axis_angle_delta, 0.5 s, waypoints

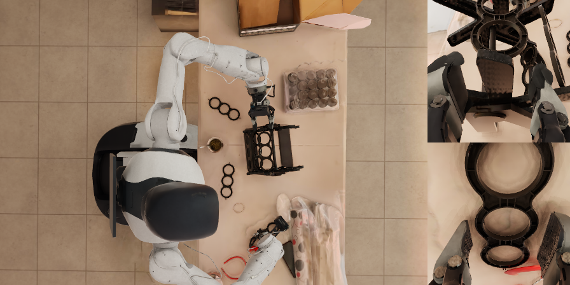R 404 -261 13, 0 0 -100, 65 -76 0, 66. L 366 247 295, 18 -95 -25, -95 -11 -28, 57. Camera 199 180 2010, -2 0 -100, 100 1 -2

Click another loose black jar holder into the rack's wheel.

right position: 0.0 0.0 0.0; rotation: -0.70 -0.03 -0.71 0.1; gripper: 1.3
left position: 0.0 -0.1 0.0; rotation: -0.60 -0.75 -0.27 0.5; gripper: 2.2
